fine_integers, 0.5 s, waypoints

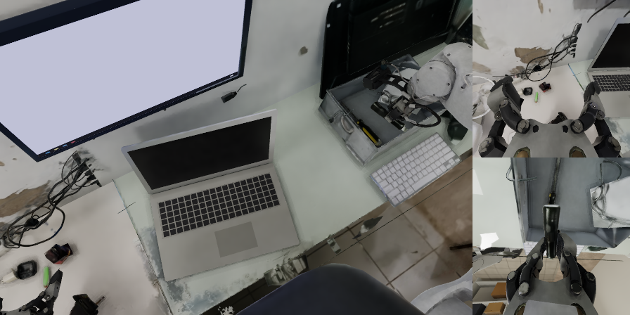R 405 -619 145, 17 -5 -98, 17 -98 8, 21. L 460 340 229, 93 -27 -24, -27 -96 1, 120. Camera 189 12 914, 38 -22 -90, -50 -86 0
40537,-61942,14479,30493,2765,2555,2102,46002,34019,22854,23172,-3127,18147,12020

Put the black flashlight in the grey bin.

41598,-66480,14326,30456,719,2629,0,46002,34019,22854,23172,-3127,18147,12020
